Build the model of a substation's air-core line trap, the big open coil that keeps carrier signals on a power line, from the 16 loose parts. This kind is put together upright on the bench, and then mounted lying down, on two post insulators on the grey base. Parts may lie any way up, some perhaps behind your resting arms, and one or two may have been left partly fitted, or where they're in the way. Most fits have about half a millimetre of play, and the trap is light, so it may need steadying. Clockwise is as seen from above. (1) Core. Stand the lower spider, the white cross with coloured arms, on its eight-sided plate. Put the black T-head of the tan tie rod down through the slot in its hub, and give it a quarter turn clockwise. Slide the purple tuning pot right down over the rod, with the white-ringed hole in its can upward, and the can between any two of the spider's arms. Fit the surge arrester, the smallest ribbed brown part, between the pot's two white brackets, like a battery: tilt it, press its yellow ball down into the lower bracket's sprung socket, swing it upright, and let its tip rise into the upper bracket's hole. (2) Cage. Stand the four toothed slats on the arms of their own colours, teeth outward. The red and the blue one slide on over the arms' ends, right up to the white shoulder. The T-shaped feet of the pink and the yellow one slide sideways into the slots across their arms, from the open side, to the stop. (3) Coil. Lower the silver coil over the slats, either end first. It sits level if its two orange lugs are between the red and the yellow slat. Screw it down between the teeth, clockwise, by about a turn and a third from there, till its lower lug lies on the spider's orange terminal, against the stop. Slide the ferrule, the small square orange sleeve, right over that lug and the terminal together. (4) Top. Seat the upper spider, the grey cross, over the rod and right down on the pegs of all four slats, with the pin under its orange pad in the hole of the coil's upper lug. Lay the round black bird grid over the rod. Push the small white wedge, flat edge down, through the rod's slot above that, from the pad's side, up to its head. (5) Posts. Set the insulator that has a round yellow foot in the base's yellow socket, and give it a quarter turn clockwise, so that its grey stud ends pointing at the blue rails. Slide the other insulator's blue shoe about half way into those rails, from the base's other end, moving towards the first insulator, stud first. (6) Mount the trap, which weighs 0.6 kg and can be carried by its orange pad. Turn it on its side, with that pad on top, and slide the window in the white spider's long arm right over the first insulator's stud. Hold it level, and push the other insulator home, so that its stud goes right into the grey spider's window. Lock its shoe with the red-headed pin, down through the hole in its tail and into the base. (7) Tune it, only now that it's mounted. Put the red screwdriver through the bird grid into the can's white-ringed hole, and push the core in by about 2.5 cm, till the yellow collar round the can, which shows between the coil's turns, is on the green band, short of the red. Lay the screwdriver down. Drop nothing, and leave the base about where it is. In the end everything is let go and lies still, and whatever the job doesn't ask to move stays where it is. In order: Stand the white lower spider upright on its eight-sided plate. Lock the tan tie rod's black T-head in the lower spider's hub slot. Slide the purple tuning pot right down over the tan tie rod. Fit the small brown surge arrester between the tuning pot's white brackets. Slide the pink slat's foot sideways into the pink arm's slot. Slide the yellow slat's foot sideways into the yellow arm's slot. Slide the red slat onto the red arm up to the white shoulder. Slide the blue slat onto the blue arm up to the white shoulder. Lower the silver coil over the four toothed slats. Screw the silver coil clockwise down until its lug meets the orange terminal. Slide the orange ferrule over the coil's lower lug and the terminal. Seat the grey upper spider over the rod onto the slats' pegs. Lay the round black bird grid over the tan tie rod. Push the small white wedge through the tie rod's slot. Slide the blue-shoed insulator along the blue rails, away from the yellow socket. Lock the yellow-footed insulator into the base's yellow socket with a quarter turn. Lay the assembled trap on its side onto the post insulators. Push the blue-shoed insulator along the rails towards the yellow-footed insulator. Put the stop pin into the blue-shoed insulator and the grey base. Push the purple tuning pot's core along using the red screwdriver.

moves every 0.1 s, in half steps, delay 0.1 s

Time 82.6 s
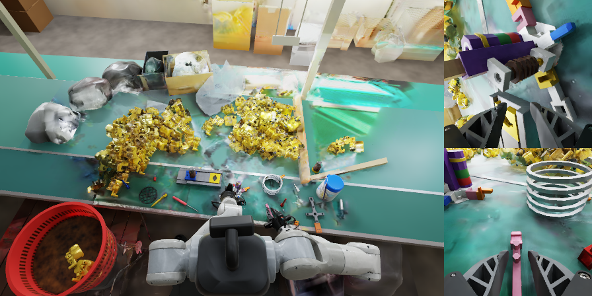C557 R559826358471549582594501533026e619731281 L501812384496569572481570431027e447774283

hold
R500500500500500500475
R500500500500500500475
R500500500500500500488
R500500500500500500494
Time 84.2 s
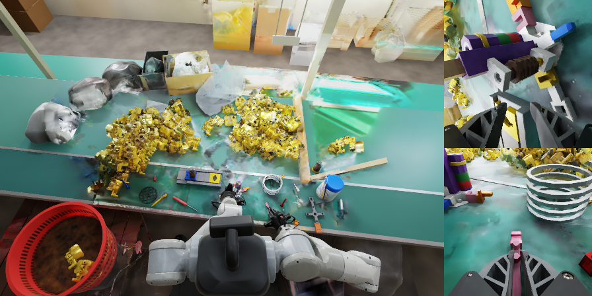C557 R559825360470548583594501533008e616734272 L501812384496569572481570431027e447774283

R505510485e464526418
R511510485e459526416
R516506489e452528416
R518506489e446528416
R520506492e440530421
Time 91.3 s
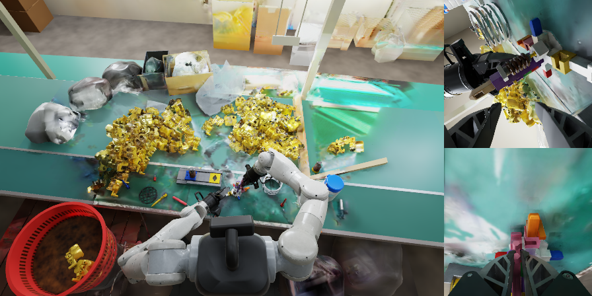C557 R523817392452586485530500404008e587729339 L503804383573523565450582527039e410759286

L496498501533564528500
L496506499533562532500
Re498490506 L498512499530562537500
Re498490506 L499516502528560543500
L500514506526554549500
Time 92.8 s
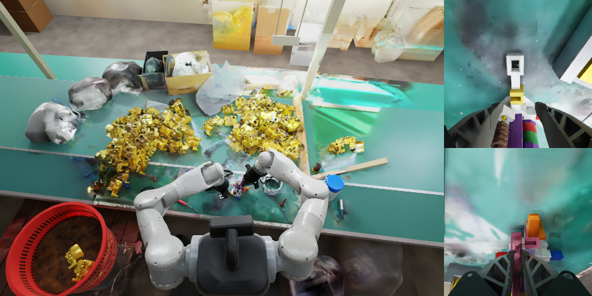C557 R523817392452586485529500404008e587728339 L504815381527596507471502596039e422736333

L506520502
L501512504
L502504501
hold
L501502496
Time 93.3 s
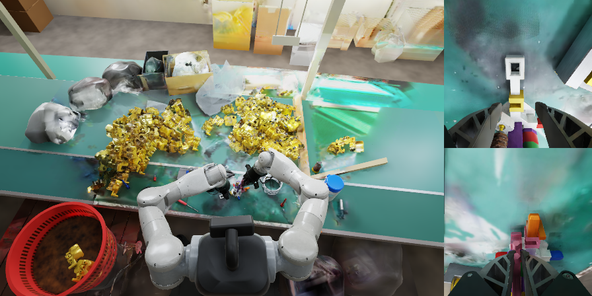C557 R523817392452586485529500404008e587728339 L504818381525597507470500595039e425735335

L501502496
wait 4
L503512499
L506522500
L506530500
L505532504e514496509
L502526501e509490510
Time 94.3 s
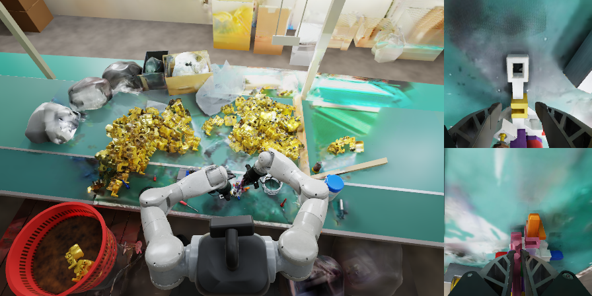C557 R523817392452586485529500404008e587728339 L506823381525597507470501596039e426737335

L498512506
L500504506
L501500504
hold
hold
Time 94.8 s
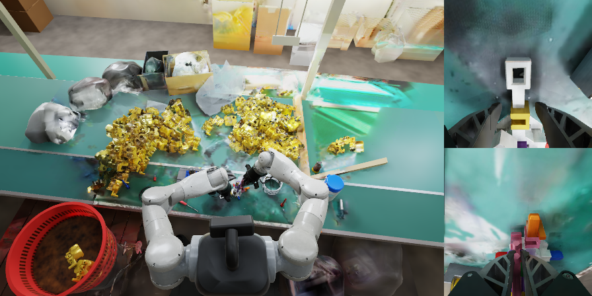C557 R523817392452586485529500404008e587728339 L506826381525597507470500595039e428736336

L499498502499500497461
L499498502499500497461
L497500501500500500476
L497500501500500500482
L497500501500500500482
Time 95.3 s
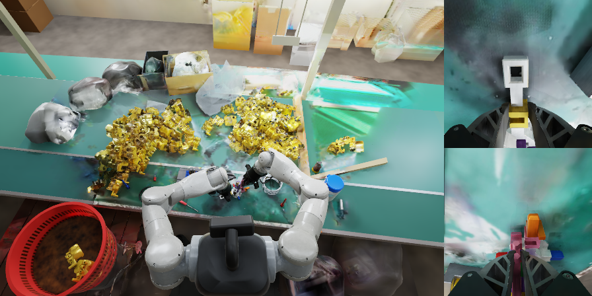C557 R523817392452586485529500404008e587728339 L506825381526596507470501596019e428736336

L498500499500500500482
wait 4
R498500499499498502494
R496498499499496502494 L500502500
R501498496498496499494
R502498494496498499494
R504498495 Le505482510
R504500495 Le504478512
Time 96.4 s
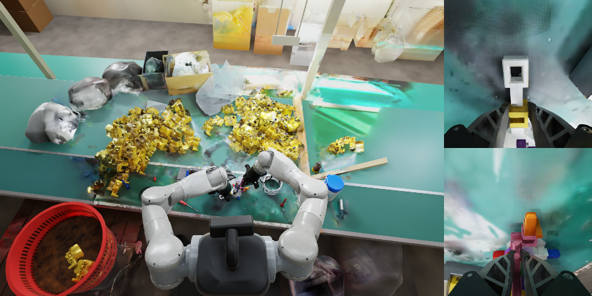C557 R523816391452586482532498405008e586728340 L506825381526596507470501595019e428735336

R504502495
R501504496
R501506496
R501506496
R501504496 Le506478513
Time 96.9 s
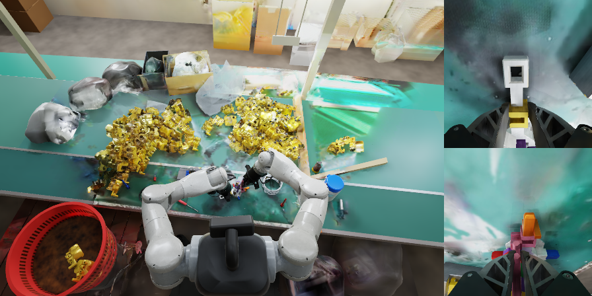C557 R523817391452586483531498405008e587728339 L506825381526596507471501596019e428733337

R501500496 Le506476513
R501498496
R501498496
R501496498
R501496498
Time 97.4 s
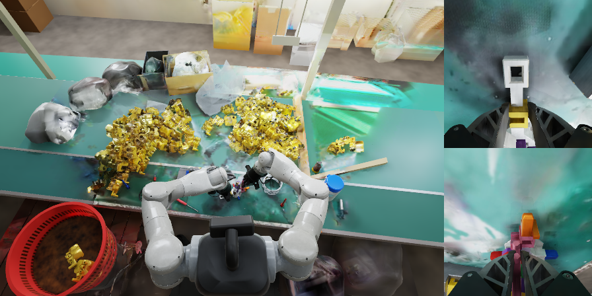C557 R523817390452586482531498405008e587728339 L506825381526596507471501596019e429730339

R501498498 Le507480511
R501502498 Le506478513
R501502496
R502500494
R502500494
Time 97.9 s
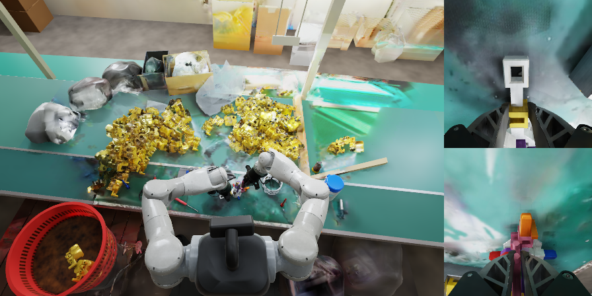C557 R523817390452586482531498405008e588728339 L506825381526596507471501596019e429728340

hold
hold
hold
R501500496
R502500494
R503500492501500498494
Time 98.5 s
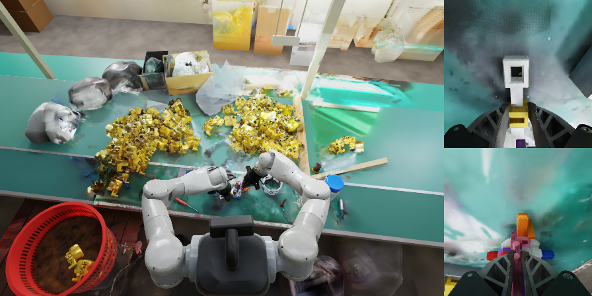C557 R524817389452586482531498405008e589728338 L506825381526596507471501596019e429728340

R503500491
R503500491501500498494
R503500492
R502500494
R503500497
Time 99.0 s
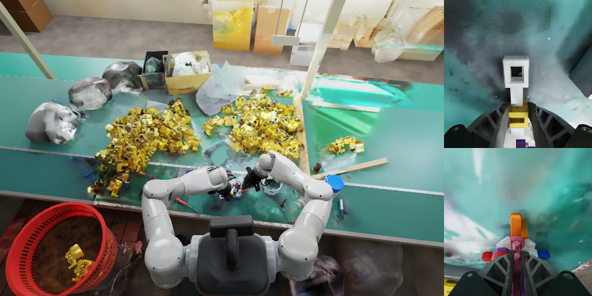C557 R524817387453587483531498405008e590727337 L506825381526596507471501596019e429728340

hold
hold
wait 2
R501500498499500497514 L500502500499500502514
R501500498499500497511 L498502499499500502512
R497500501500500500508 L497500501500500500509
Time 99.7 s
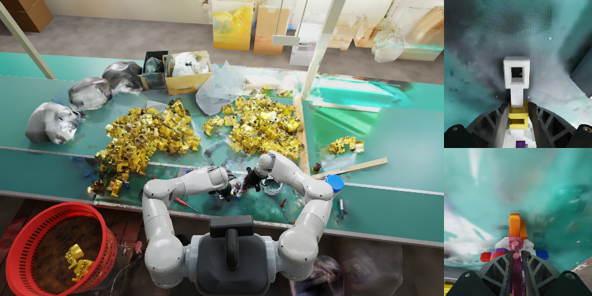C557 R525817386454587482531497405014e591727337 L506826381525597507471501596024e430728340

L503496503
L504496501
L504496501
L502498501
L502498501
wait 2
R511494504 L501490498
R521486507 L497480497
R538472513 L492466499
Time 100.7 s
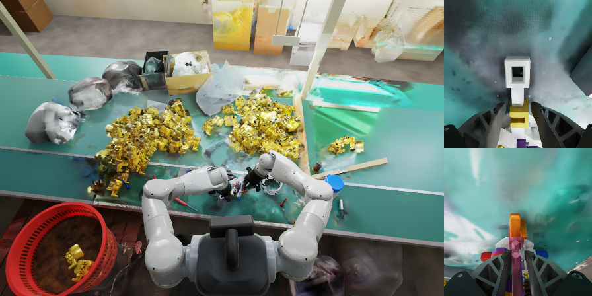C557 R525816387454587482531497405018e592727337 L506824381525597507471501596029e429726340

R550464515 L489458501
R543470485513494504500 L492466499e489462507
R529482453523486508500 L494480498e497462509
R507492403531474521500 L493494502
R493498375538468532500
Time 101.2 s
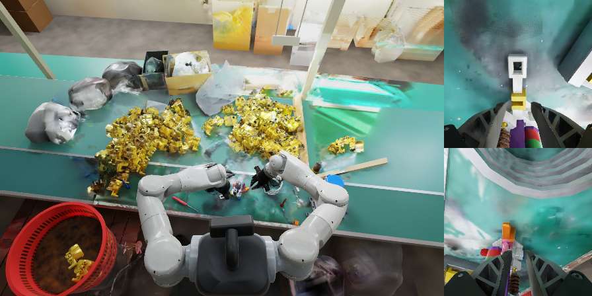C557 R535810383450586491537512408018e603722329 L505817381526596507470501596029e426720341

R472504358529474539500
R447502362520480547500
R433508378509494543500e522502453 Le508478509
R430512394499508534500 Le509474510
R429522436499516523500 L497498503
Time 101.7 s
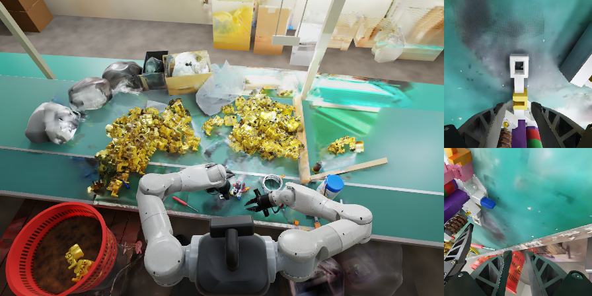C557 R523810355423564501537547420018e616721310 L505817381526596507471501596029e427718342

R431534474497522516500
R444534504499520510500
R459534520498518506500
R478524522499514502500 Le510476508
R485514514500508500500e486504523 Le512474508
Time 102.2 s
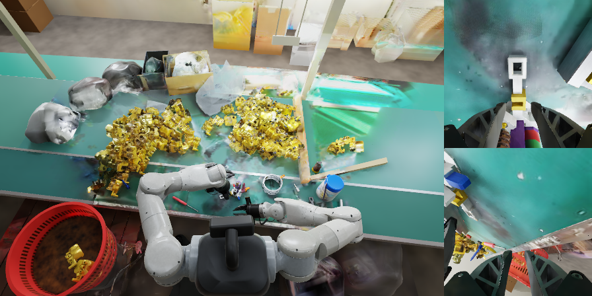C557 R509817353418555515517550415018e612729312 L505817381525596507470501596029e427717342

R494508506e492496518
hold
hold
hold
hold
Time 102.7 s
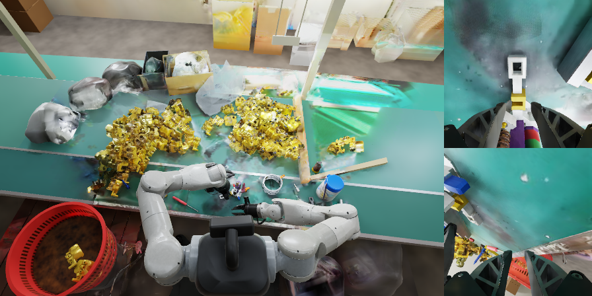C557 R508818354418555518515550415018e610729315 L505817381525597507471501596029e429714343

hold
Le514472509
Le531450515
L494500504e539442515
L495502503e544440513
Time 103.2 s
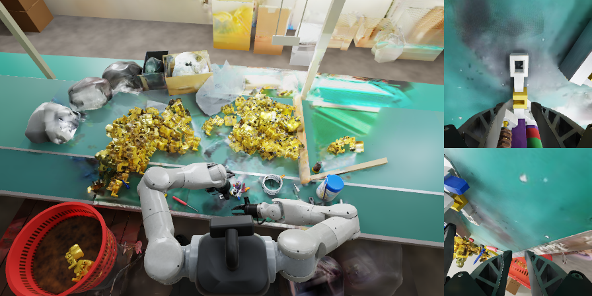C557 R508818354418555518515550415018e610729315 L505817380526596506471502596029e432708345

L494500506e553436512
L492498510e562432510
L487498513e568432506
L487496513e575434502
L489496513e570444500
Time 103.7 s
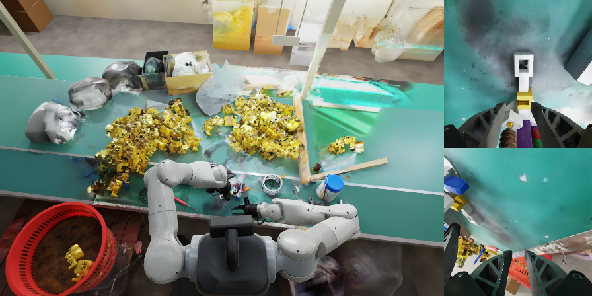C557 R508818354418555518515550415018e610729315 L506817379526596505472502596029e443698347

L489496515
L489496513
L495496509
L498496506
L499498504
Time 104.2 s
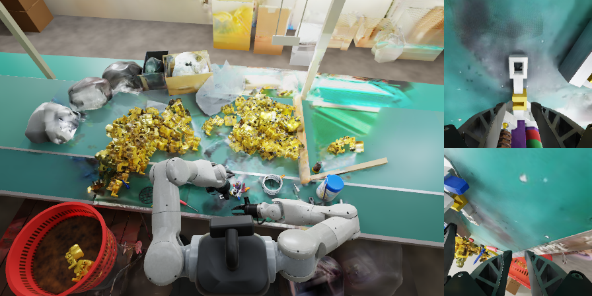C557 R508818354418555518515550415018e610729315 L505817381525597506471501596029e449692347

hold
hold
L494490500
L489480501
L459476497503496499500
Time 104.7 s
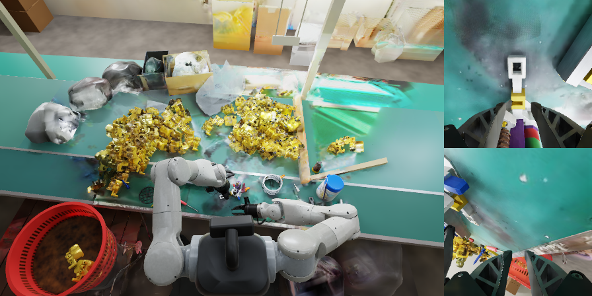C557 R508818354418555518515550415018e610729315 L504816381525597507471501596029e449690347

L429478491503492497500
L397486486503488497500
L383488484506486496500
L373492483506484494500
L375492481505482491500
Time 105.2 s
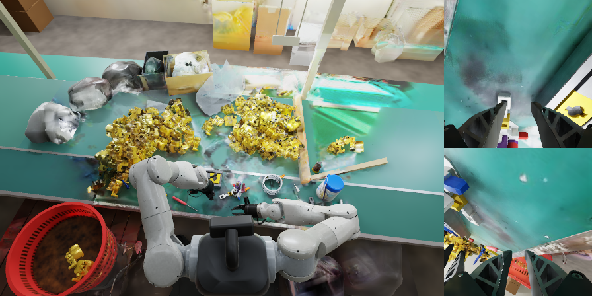C557 R508818354418555518515550415018e610729315 L481811379528595514462498592029e433682342

L373494483505482491500
L374494485505482491500
L375494483505480491500
L374494485506480489500
L374496485506482489500
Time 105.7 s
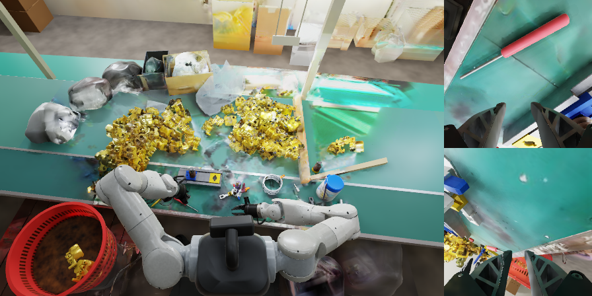C557 R508818354418555518515550415018e610729315 L448809375533591524447497585029e411680329

L370496490506482489500
L374496491505482491500
L374498493504484493500
L392502495504488493500
L401508498504490495500
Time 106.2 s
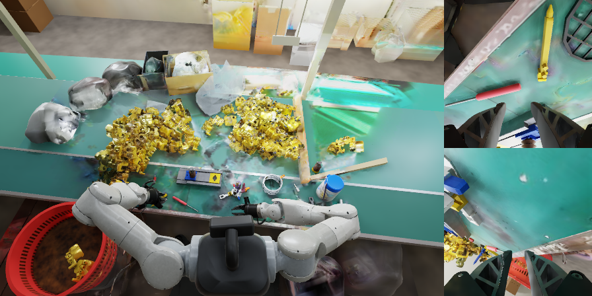C557 R508818354418555518515550415018e610729315 L417808372538587533435500576029e397683316

L436522502501494498500
L460534506
L489528509
L498522506
L503510503
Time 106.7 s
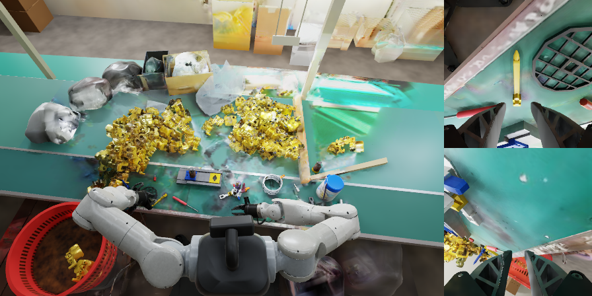C557 R508818354418555518515550415018e610729315 L405814373538586534432500574029e394690315

hold
hold
hold
L505512504
L508524507497500501500
L514536509495502503500
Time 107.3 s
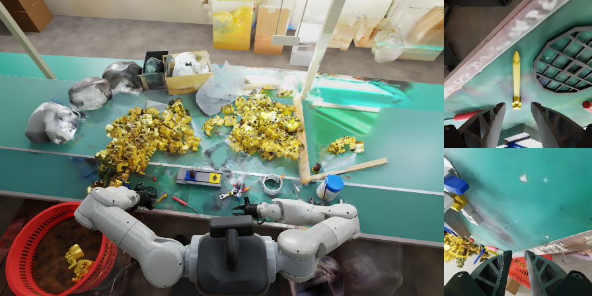C557 R508818354418555518515550415018e610729315 L406816373538586534432500574029e395692317

L515544511494502504500
L514538509
L510530508
L504522506
L504514506
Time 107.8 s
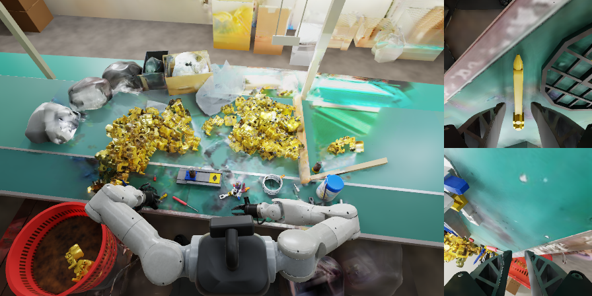C557 R508818354418555518515550415018e610729315 L409825376537588531433501574029e398698322

L503506505
hold
hold
hold
hold
L500500500500500500471
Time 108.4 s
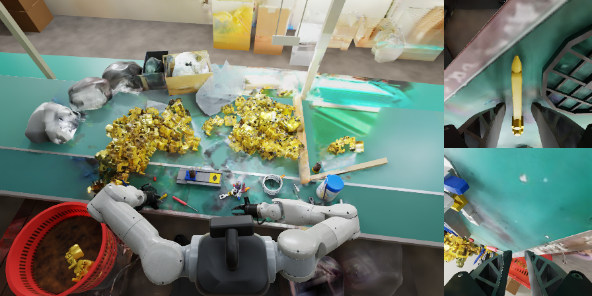C557 R508818354418555518515550415018e610729315 L410826376536588531433501574029e398700323

L500500500500500500471
L500500500500500500485
L500500500500500500494
L500500500500500500494
L500500500500500500494
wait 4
L500488500
L500476500
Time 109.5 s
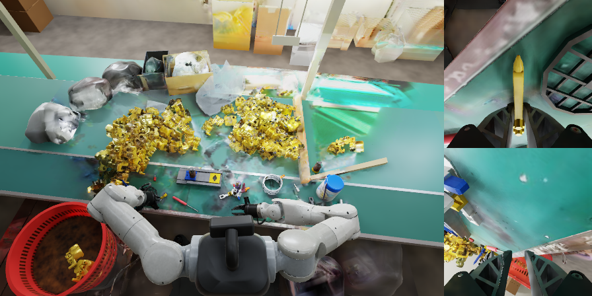C557 R508818354418555518515550415018e610729315 L410826376537588531433501574007e398699323

L511456499497492495494
L523444495493484489494
L561450495485468476494
L590460495477452467494
L606472493470448463494
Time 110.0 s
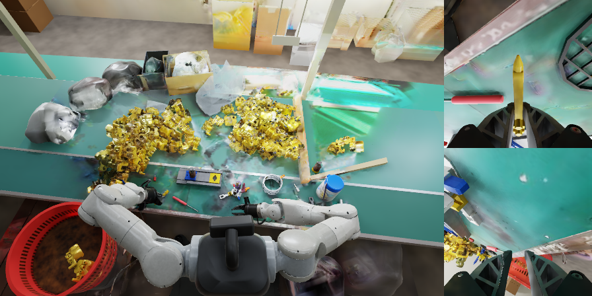C557 R508818354418555518515550415018e610729315 L418816376540586532421515559007e396692319

L603480495469446462494
L597488495467446461494
L594494490465448461494
L590496490462448462494
L588496490460450461494
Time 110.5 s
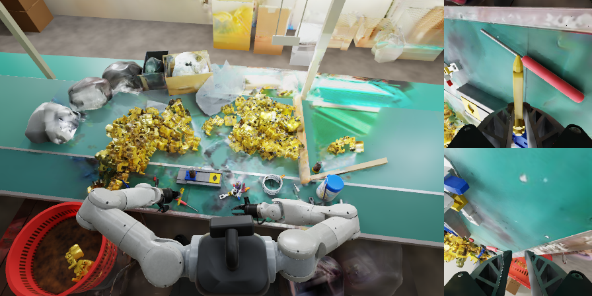C557 R508818354418555518515550415018e610729315 L443811376553579531417555504007e394694317

L585498491460452463494
L583500492458452463494
L585500491456454462494
L585502491453454463494
L587500491453456465494
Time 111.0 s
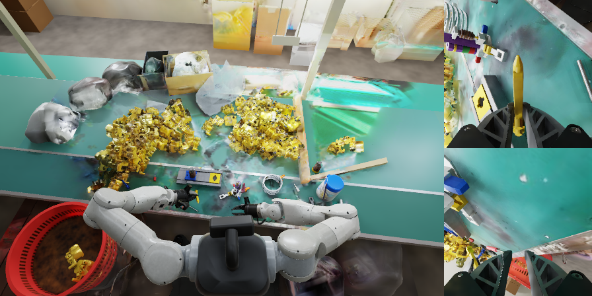C557 R508818354418555518515550415018e610729315 L464811375565570530452568445007e396701320

L587500491453458465494
L591500493451460463494
L592500491450462462494
L593500493448464466494
L597500495448464466494
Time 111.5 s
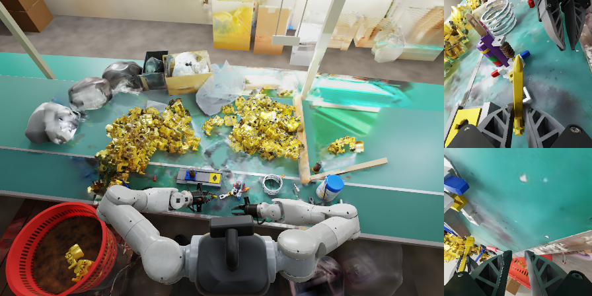C557 R508818354418555518515550415018e610729315 L488811373576559528502540409007e401709326

L592502497455470470494
L585506497460476476494
L561516508472484482494
L537526515483490488494
L511526518493494496494
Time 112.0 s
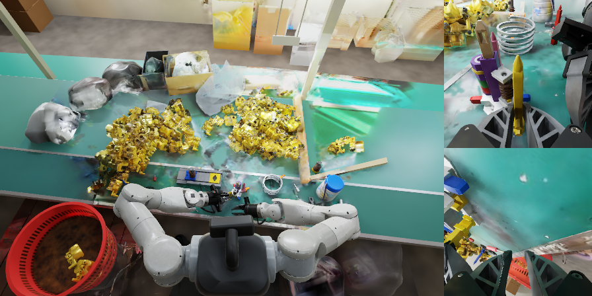C557 R508818354418555518515550415018e610729315 L508813373582551526529502404007e410719332

L501518515
L497510509
hold
hold
hold
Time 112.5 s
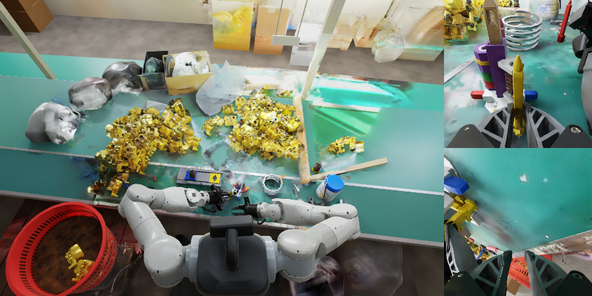C557 R508818354418555518515550415018e610729315 L509817376582551526530500405007e412723333

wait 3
R503498503496506499511 L501496503499500496494
R506496506491512497511 L503494503500500494494
R513494511481526494506 L503496505502500494494
R516492516476538490500 L503496505503500492494
R516488516471552492500
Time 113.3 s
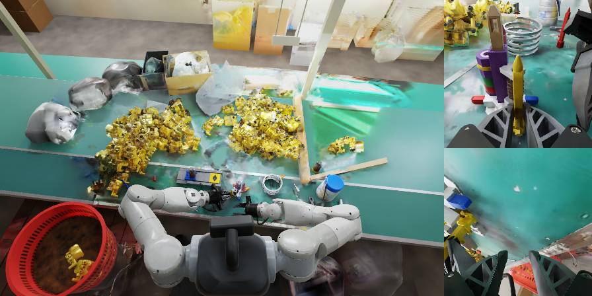C557 R511818357424561524503540408028e612728313 L510815376585546527530499405007e412724332

R516486516468564494500
R517488512470568496500
R513486513474570502500
R513490511479570506500
R513492513482572509500
